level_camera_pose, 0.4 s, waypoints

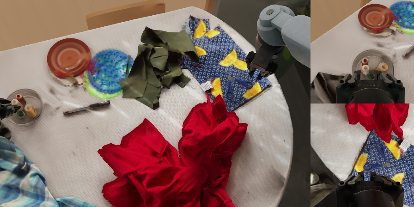R 309 1170 563, 1 100 -1, -86 1 50, 15. L -432 1172 475, 23 88 42, 88 0 -47, 36. Camera 1236, 0 93 38, 100 0 0
R577793391501600499414501550015 L392793369523588542588500453036

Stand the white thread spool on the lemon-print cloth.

R574784391499600500413500550016 L392796370522588542588500453037
